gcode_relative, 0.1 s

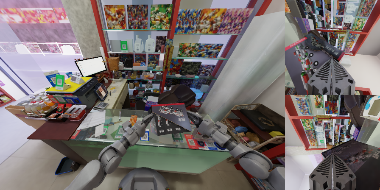R 470 -309 293, 90 44 -7, -8 -1 -100, 0. L 442 -46 286, 76 -64 -6, 9 2 100, 0. Base. Camera 63 23 743, 81 0 -58, 0 -100 1

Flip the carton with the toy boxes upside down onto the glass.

T1 G91 G1 X-4.2 Y-0.1 Z-0.6
T2 G91 G1 X-4.1 Y-0.4 Z-0.6 A0.2 B0.3 C0.0 S0.0
